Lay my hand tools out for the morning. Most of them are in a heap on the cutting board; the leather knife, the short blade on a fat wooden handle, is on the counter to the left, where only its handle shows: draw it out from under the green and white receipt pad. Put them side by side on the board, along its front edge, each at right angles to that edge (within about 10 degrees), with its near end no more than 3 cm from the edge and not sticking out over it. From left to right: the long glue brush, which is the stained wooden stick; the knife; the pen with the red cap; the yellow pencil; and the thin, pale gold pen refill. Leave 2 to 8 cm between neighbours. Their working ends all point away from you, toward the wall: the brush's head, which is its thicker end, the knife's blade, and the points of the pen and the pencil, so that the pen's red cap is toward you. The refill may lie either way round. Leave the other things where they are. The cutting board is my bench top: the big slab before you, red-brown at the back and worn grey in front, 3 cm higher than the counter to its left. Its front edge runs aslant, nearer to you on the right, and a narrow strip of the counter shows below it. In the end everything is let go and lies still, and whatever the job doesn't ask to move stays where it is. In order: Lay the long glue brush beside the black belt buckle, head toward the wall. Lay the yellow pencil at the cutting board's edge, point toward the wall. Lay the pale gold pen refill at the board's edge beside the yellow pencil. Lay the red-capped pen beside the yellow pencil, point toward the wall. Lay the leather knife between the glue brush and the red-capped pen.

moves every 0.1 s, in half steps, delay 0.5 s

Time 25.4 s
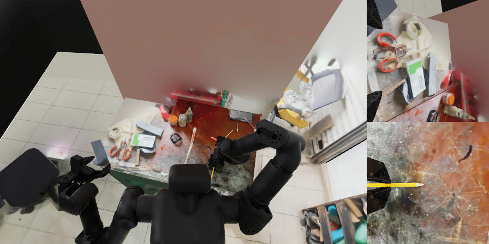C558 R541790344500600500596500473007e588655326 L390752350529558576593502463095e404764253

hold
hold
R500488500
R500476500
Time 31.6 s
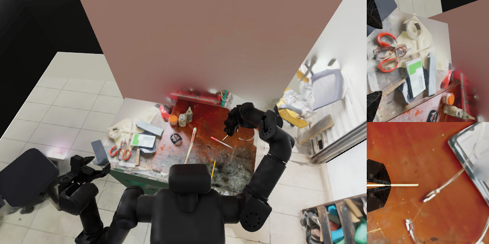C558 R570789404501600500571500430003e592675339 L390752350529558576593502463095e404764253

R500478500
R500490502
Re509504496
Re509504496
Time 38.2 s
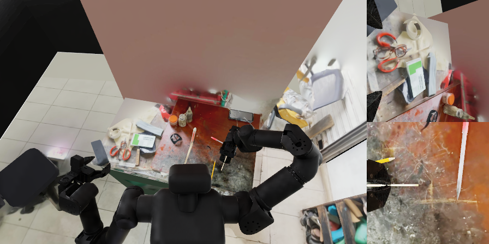C558 R557784354499599487591495458002e608665319 L390752350529558576593502463095e404764253

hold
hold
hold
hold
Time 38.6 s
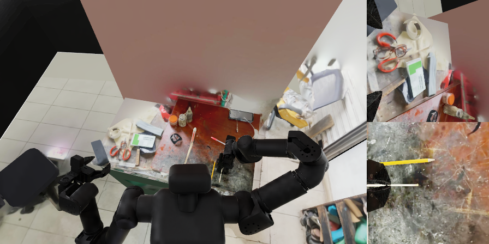C558 R551783336496599486596500472002e612665313 L390752350529558576593502463095e404764253

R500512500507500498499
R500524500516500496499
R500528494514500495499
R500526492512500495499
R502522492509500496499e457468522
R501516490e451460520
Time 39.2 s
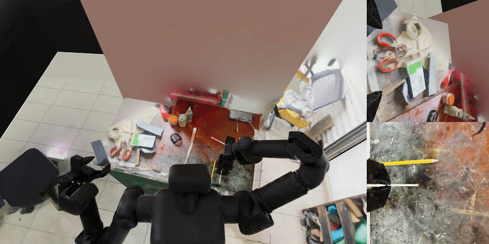C558 R550783336496599488596500472002e612665313 L390752350529558576593502463095e404764253

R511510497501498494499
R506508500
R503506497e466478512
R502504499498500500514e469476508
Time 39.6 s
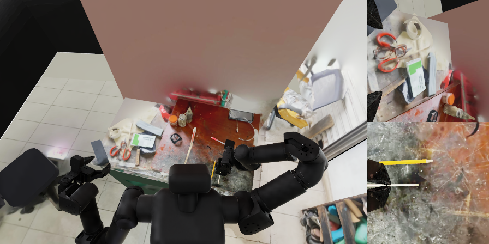C558 R550788336498600499596502471002e610664314 L390752350529558576593502463095e404764253

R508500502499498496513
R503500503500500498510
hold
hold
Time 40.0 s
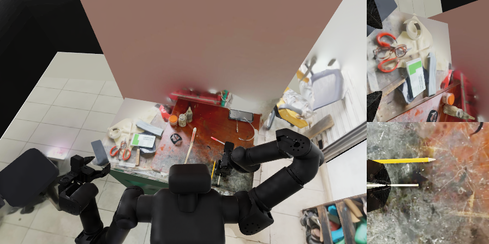C558 R550790336500600501596501472002e605660317 L390752350529558576593502463095e404764253

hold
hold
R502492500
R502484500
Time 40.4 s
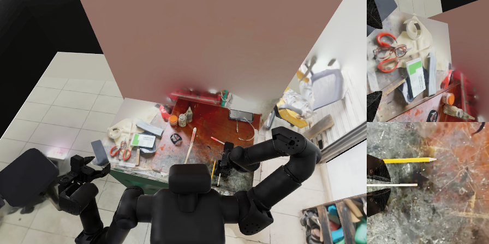C558 R550790335500600500596500472013e601657318 L390752350529558576593502463095e404764253

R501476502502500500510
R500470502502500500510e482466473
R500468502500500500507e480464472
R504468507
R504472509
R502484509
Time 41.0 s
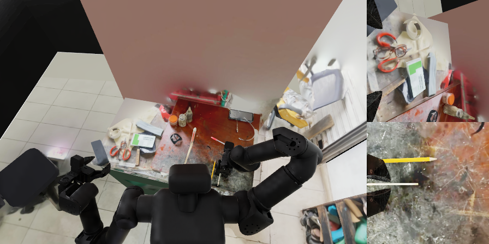C558 R550788335500600500596500472015e601655316 L390752350529558576593502463095e404764253

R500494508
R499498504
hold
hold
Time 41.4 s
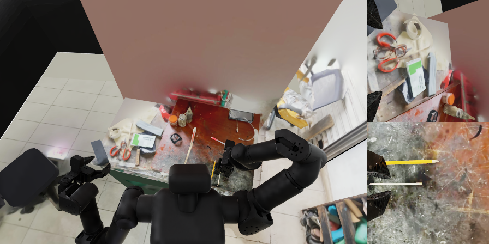C558 R550783334500600499596499472023e599650311 L390752350529558576593502463095e404764253

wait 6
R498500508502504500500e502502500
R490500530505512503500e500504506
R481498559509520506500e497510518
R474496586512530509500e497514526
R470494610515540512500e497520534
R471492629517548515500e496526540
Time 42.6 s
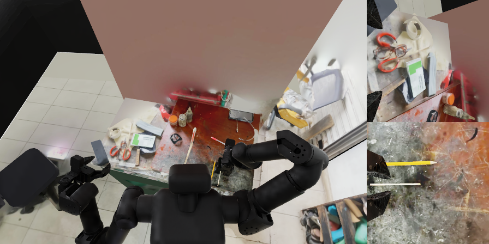C558 R550781336500600500596500471023e599650310 L390752350529558576593502463095e404764253

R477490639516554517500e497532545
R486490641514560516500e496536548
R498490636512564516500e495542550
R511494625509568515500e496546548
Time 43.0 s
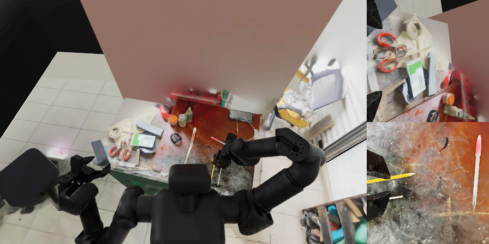C558 R546780350496600508589508454023e599652313 L390752350529558576593502463095e404764253

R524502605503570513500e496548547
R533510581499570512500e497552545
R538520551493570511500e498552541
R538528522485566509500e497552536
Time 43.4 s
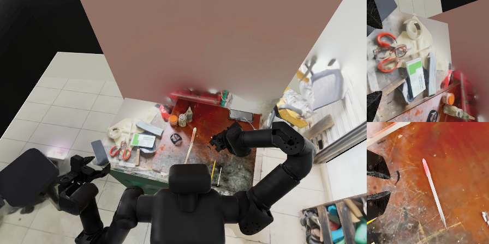C558 R543777380491597523560524423023e598658322 L390752350529558576593502463095e404764253

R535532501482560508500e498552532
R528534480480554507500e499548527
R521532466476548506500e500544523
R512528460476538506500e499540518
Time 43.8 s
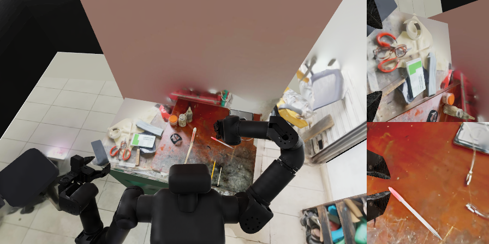C558 R548776399496596529517529406023e598666330 L390752350529558576593502463095e404764253

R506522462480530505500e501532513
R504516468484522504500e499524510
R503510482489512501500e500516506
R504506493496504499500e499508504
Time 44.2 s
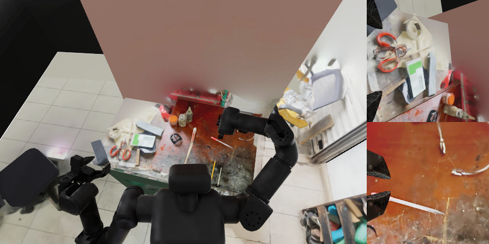C558 R557781398502599515467514407023e597676336 L390752350529558576593502463095e404764253

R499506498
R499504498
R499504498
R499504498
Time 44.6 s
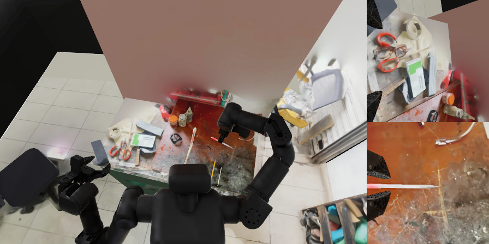C558 R558785391500600501448501414023e597682339 L390752350529558576593502463095e404764253

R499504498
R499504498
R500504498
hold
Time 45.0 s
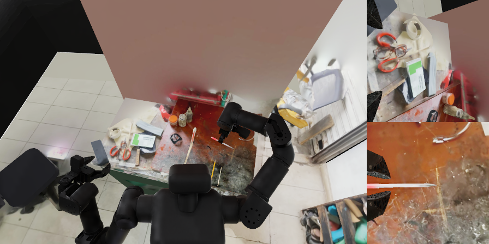C558 R558785391500600500447500415023e597683339 L390752350529558576593502463095e404764253

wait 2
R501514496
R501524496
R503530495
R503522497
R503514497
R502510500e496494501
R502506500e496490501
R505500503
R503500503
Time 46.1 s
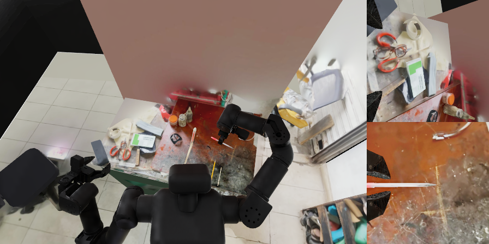C558 R558789390500600500448500415023e597685340 L390752350529558576593502463095e404764253

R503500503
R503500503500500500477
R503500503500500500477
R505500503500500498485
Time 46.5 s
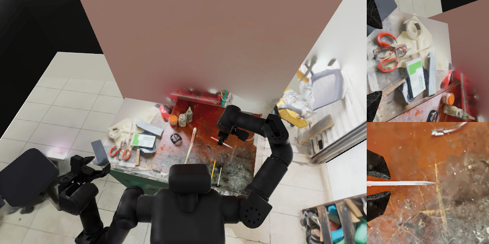C558 R558791390500600500448500415023e597685340 L390752350529558576593502463095e404764253

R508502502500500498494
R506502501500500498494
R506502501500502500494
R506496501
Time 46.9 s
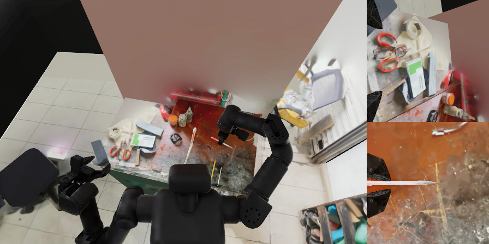C558 R558791390499600500448499415012e596684340 L390752350529558576593502463095e404764253

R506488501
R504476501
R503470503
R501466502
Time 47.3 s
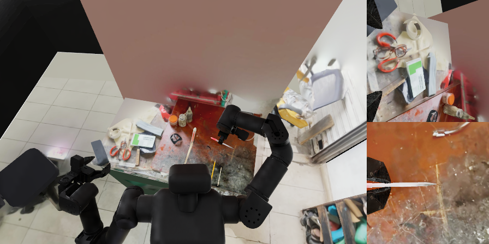C558 R558791390500600500448500414007e596684340 L390752350529558576593502463095e404764253

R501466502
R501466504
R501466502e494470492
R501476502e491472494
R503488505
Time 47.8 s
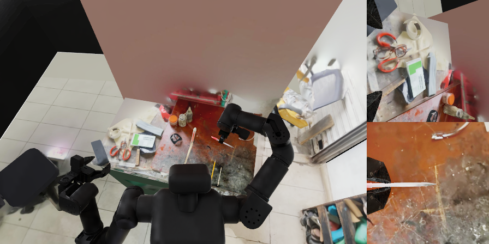C558 R558787390500600499448499415007e596682339 L390752350529558576593502463095e404764253

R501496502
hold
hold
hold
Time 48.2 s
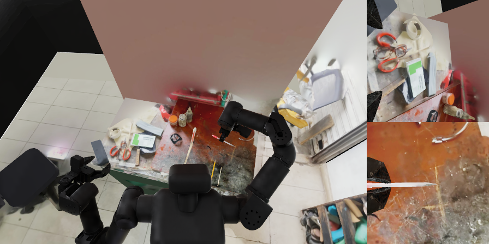C558 R558781390499600499448499415007e596678338 L390752350529558576593502463095e404764253

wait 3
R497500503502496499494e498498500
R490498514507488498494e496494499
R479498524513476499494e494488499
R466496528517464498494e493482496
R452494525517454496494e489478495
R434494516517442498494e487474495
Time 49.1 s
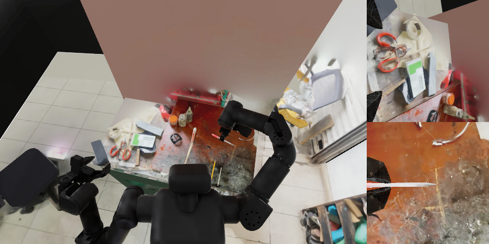C558 R558780391500600500448500415007e596676337 L390752350529558576593502463095e404764253

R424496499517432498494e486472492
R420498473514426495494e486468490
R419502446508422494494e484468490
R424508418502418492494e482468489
